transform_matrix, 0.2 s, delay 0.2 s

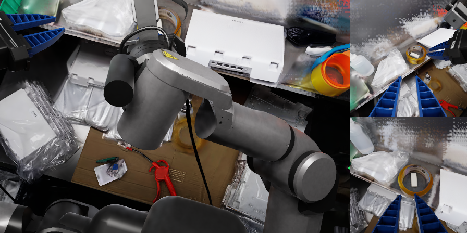R 436 152 507, 68 30 -67, 41 -91 0, 25. L 364 307 596, 71 -50 -50, -57 -82 0, 26. Camera 135 14 1062, 26 7 -96, 27 -96 0
right matrix: 0.612 0.408 0.677 0.436 0.276 -0.913 0.301 0.152 0.741 0.003 -0.671 0.507; gripper: 0.025
left matrix: 0.411 -0.569 0.712 0.364 -0.280 -0.822 -0.496 0.307 0.867 0.005 -0.497 0.596; gripper: 0.026

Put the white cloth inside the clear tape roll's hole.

done
